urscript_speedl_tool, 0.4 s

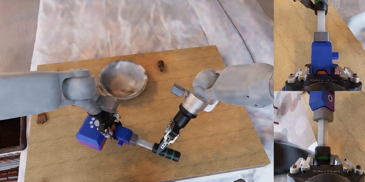R 80 788 241, -52 68 -52, 23 70 68, 36. L -69 786 299, 31 94 -12, -37 0 -93, 42. Camera 977, 0 85 53, 100 0 0

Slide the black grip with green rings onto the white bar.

speedl(in_tool([0.026, 0.001, 0.006, 0.00, 0.00, 0.00]), a=5) # right
rq_move(200) # right
speedl(in_tool([0.000, 0.000, 0.000, 0.00, 0.00, 0.00]), a=5) # left
rq_move(185) # left
